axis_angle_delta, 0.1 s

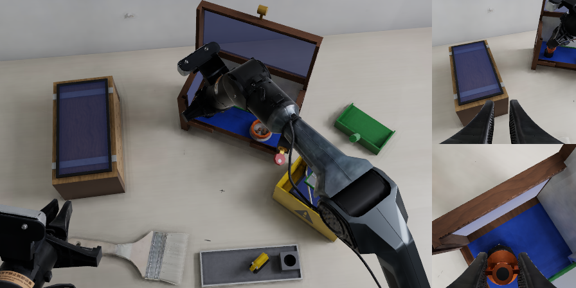R 528 -19 104, 43 24 -87, 50 -87 1, 26. L 258 226 281, 85 -24 -47, -29 -96 -2, 14. Camera 4 33 950, 44 -6 -89, -13 -99 0

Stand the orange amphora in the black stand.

right position: 0.0 0.3 -0.7; rotation: -0.38 -0.26 0.89 0.5; gripper: 2.1
left rotation: -0.72 0.38 0.58 0.1; gripper: 1.3
